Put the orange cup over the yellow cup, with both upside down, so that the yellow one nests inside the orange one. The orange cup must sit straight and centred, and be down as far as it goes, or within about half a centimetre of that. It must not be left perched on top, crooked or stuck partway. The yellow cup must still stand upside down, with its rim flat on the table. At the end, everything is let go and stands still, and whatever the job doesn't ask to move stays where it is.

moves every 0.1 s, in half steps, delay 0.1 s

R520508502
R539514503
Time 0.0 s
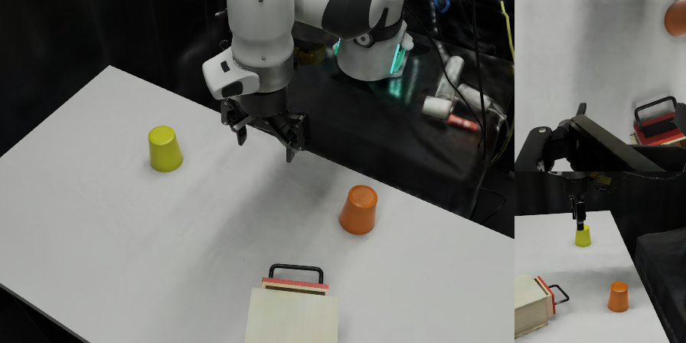C551 R504675401506600499589494455084e556553491

R575528507500500503500
R604536508
R628544512498502507500
R642546518499502508500
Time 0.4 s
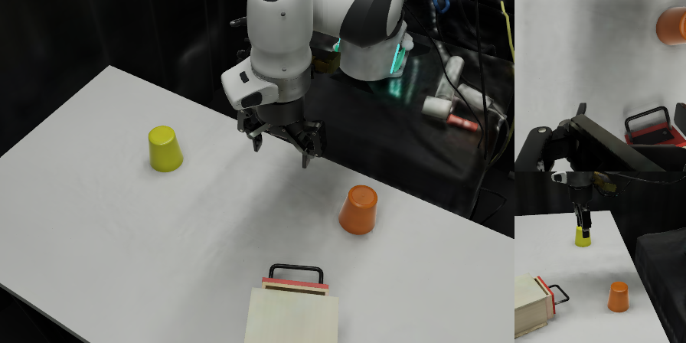C551 R513681401507600500590494456084e557553491

R641550524498502510500
R637552528498502510500
R626562527496504511500
R617570526496504511500
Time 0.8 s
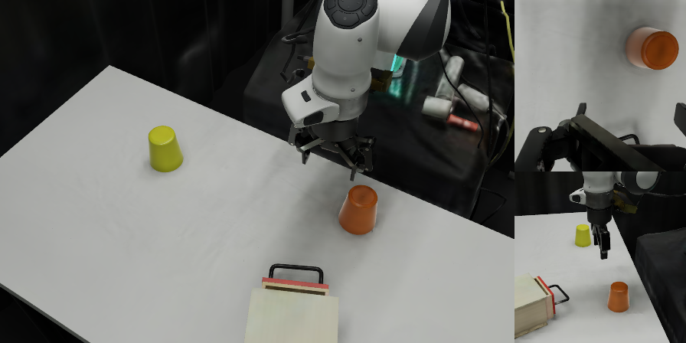C551 R535690403505600501590496456084e561553491

R595576522497502508500
R575584514497502505500
R545576506
R524568500
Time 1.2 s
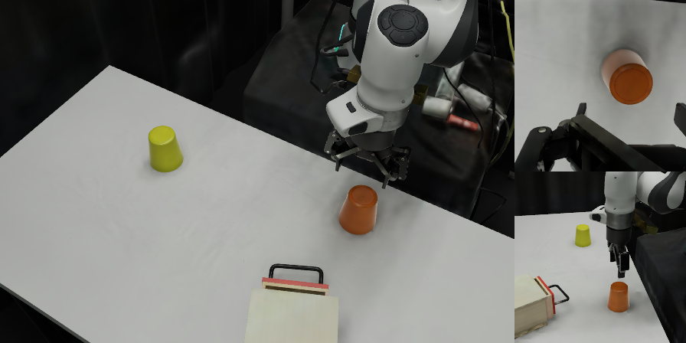C551 R549701406501600500590499456084e562554488

R510546497
R503524495
R499508493
R498498491
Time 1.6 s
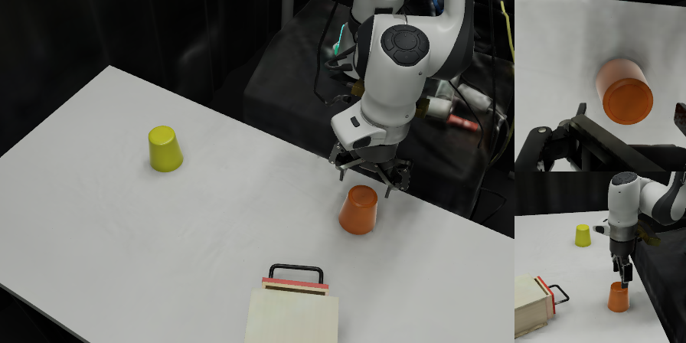C551 R552709407502600501590499456084e560556481

R497494490
R497494490
R496496493
R497498497
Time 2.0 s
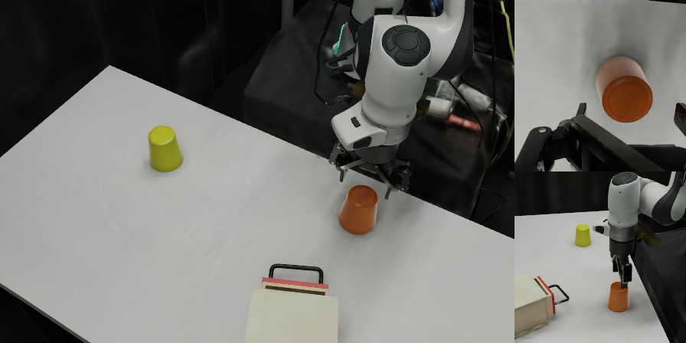C551 R552708406501600500590499456084e560556481

hold
hold
hold
hold
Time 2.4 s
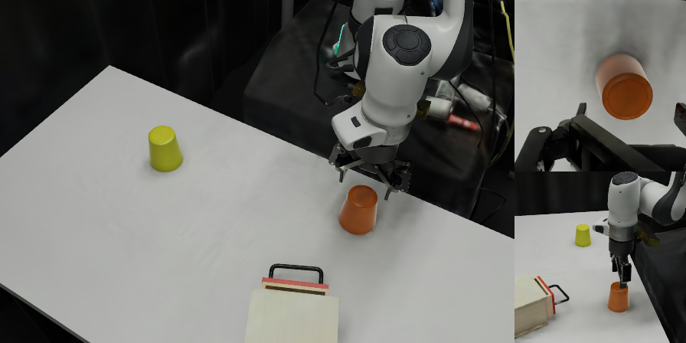C551 R551708406501600500589499455084e560556481

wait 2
R504518502
R506534500
R507544502
R507552505
R505550503
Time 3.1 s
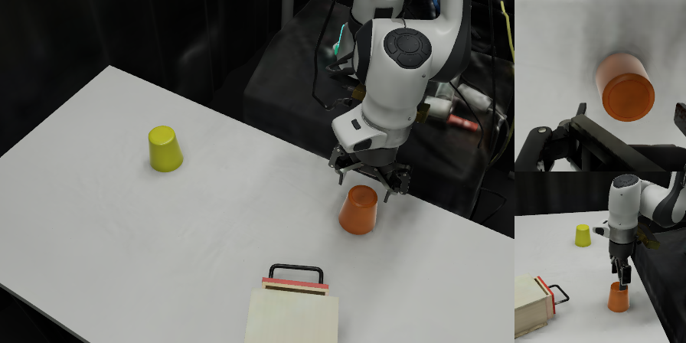C551 R551711406500600499590500455084e559557479

R504544502
R503536500
R503530497
R502526496
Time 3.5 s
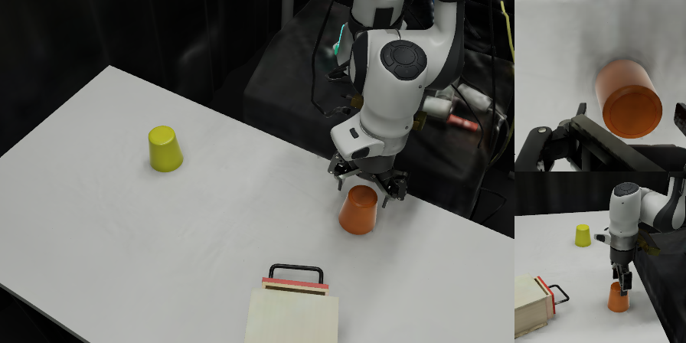C551 R552716407500600499590500455084e557559474

R500526494
R502524493
R502520493
R502516493
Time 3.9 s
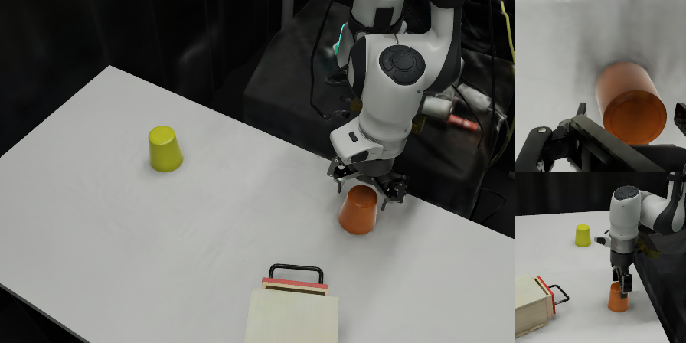C551 R552719407500600499590500455084e557560472

R500512494
R499508493
R500506494
R500506497
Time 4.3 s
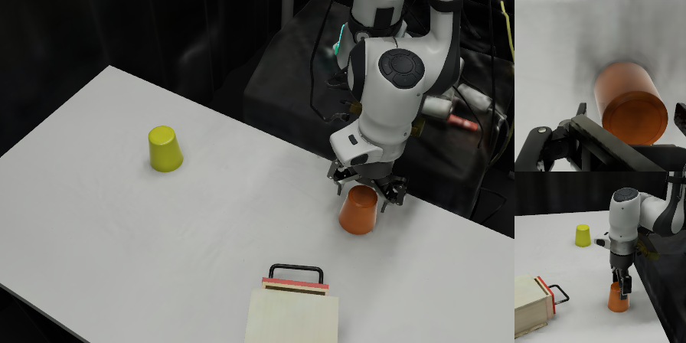C551 R552720406500600499589499455084e557561471

R502504499
hold
hold
hold
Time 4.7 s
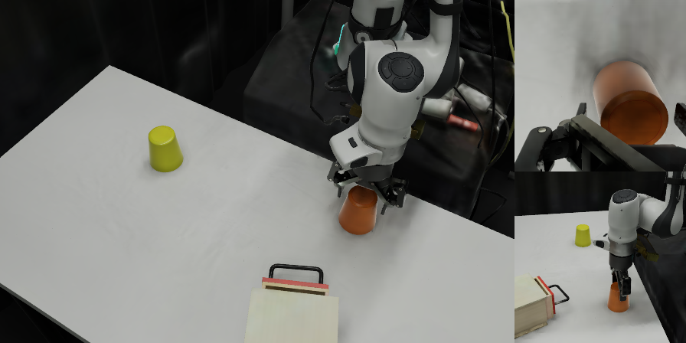C551 R552721406501600500589499455084e556562470

hold
R498498501500500500460
R498498501500500500460
R498498501500500500460
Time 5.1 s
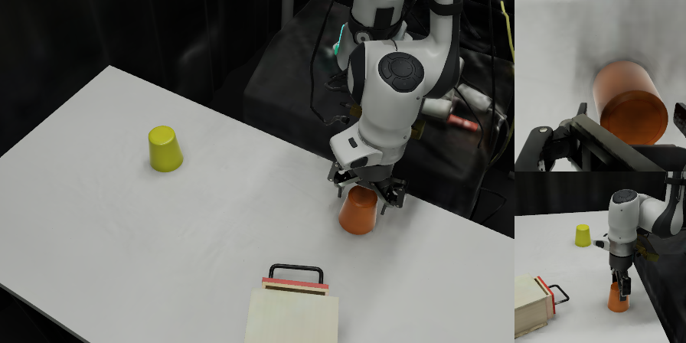C551 R552721406501600500589499455076e556562470

R498498501500500500460
R498498501500500500460
R498498501500500500460
R490476503500500500460
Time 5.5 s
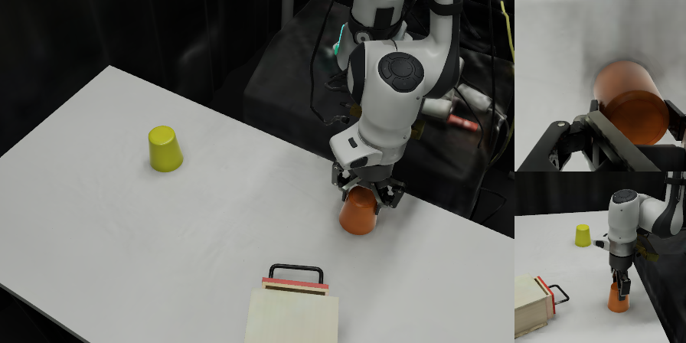C551 R552721406501600500589499455063e556562470

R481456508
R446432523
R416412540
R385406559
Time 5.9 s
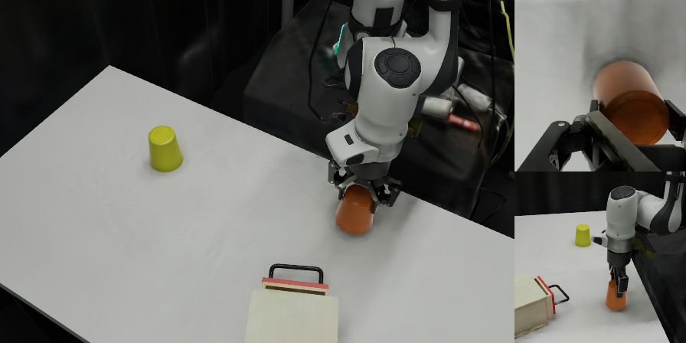C551 R548717405500600499589500454063e556560473

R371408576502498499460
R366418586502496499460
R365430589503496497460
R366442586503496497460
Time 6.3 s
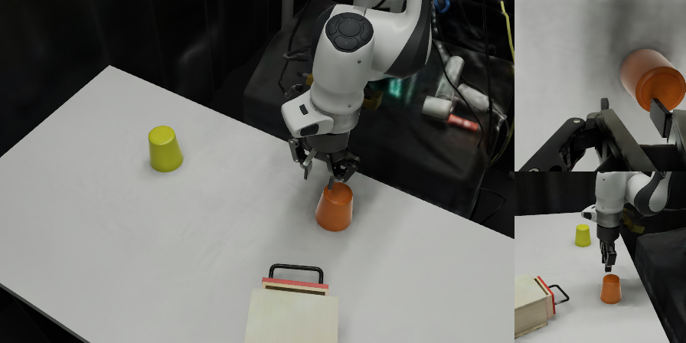C551 R527706412499600499589501454039e556555485

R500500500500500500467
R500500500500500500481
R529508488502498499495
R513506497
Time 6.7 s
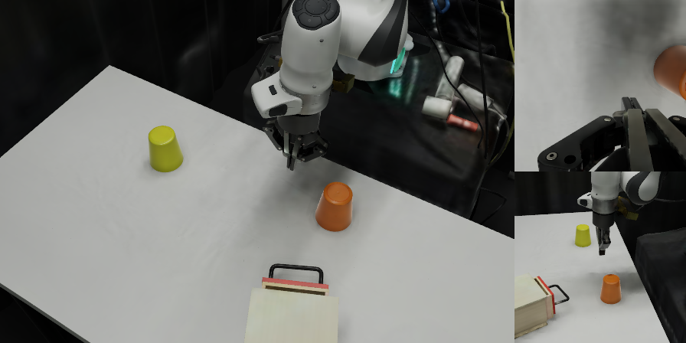C551 R518702417498600499589502454001e556554490

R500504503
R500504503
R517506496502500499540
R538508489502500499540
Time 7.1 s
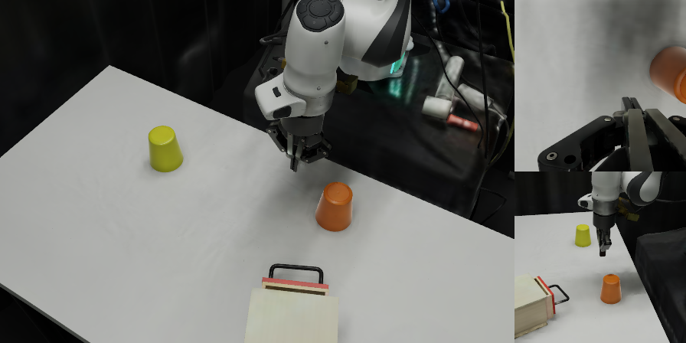C551 R518702416498600500589502454001e556554489

R569512476502500496540
R596516465502500496540
R607522462502500496540
R607526462500500494540
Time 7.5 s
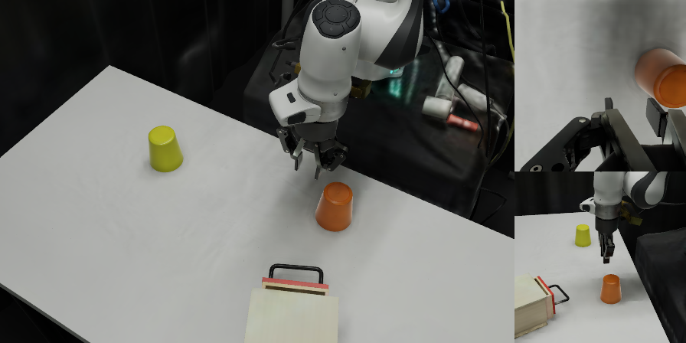C551 R527703413499600500589501454042e557554488

R582530470502500496537
R556532476500500497526
R530526482500500497514
R512518487
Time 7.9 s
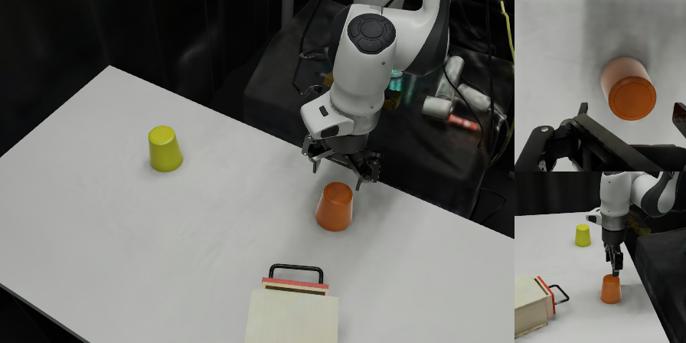C551 R539706410500600500589500454083e558555485

R505510490
R503506492
R503504492
R505502493
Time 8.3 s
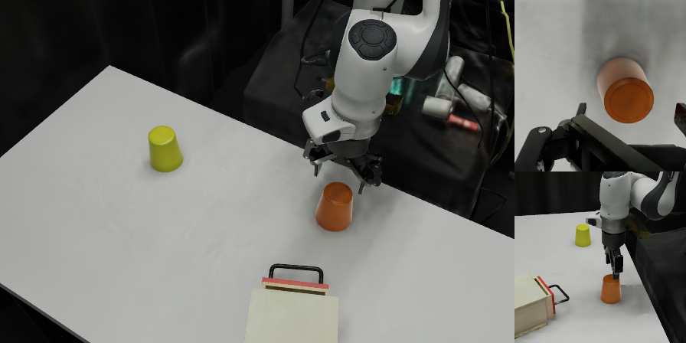C551 R539708409501600501589500455084e557556483

R503504495
R505504496
R503502497
hold
hold
